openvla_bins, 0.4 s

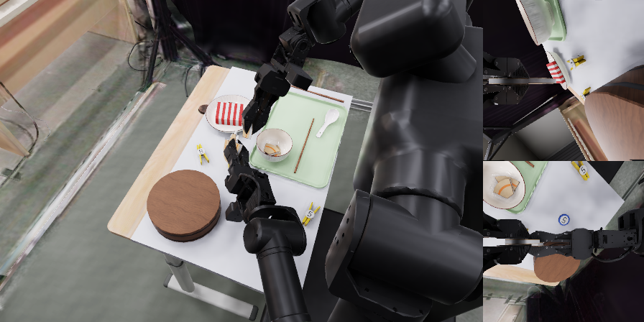R 22 -90 930, -41 80 43, -88 -23 -42, 9. L -20 -46 979, -17 -67 72, -88 -22 -41, 9. Camera 909, 0 -58 -82

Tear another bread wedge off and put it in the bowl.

165 122 173 142 146 146 0 128 128 128 128 128 128 0
